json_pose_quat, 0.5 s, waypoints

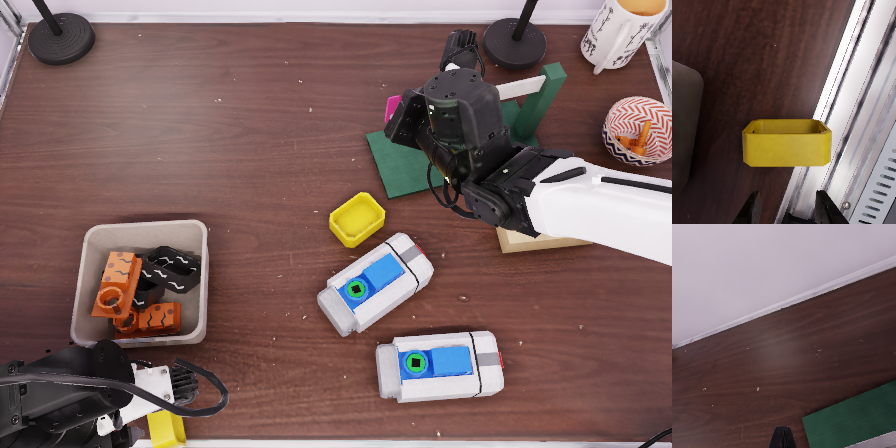R 456 -98 155, 86 26 -44, 4 -89 -45, 0. L 60 224 98, 8 -25 -97, -95 -31 0, 32. Camera 3 0 723, 43 0 -90, 0 -100 0
{"right": {"position": [0.456, -0.098, 0.155], "rotation": [0.210, -0.841, 0.100, -0.488], "gripper": 0.000}, "left": {"position": [0.060, 0.224, 0.098], "rotation": [0.078, 0.804, -0.580, 0.106], "gripper": 0.032}}

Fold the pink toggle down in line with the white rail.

{"right": {"position": [0.451, -0.066, 0.157], "rotation": [0.215, -0.841, 0.093, -0.488]}, "left": {"position": [0.059, 0.224, 0.098], "rotation": [0.079, 0.804, -0.580, 0.106]}}
